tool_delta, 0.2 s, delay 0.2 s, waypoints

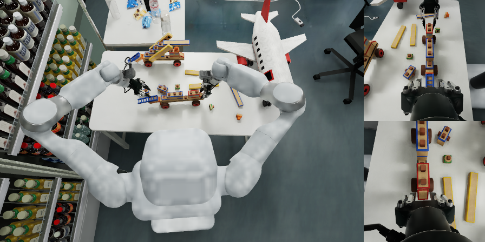R 107 1139 550, -26 97 -2, -7 1 100, 41. L -191 1066 529, 50 87 5, 10 0 -100, 41. Camera 1216, -1 95 32, 100 1 0

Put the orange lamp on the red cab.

R499499460500500500501 L500500500499499500500
